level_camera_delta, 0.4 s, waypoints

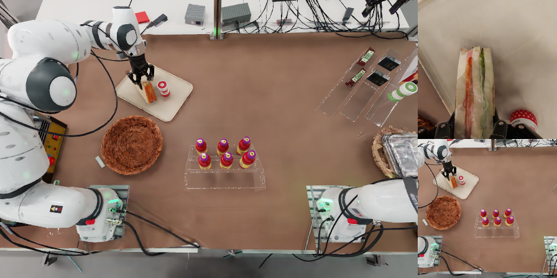R -349 855 589, -2 93 -36, 74 25 62, 45. Camera 932, -2 95 32, 100 2 0

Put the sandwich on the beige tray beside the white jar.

R500505500500500500460
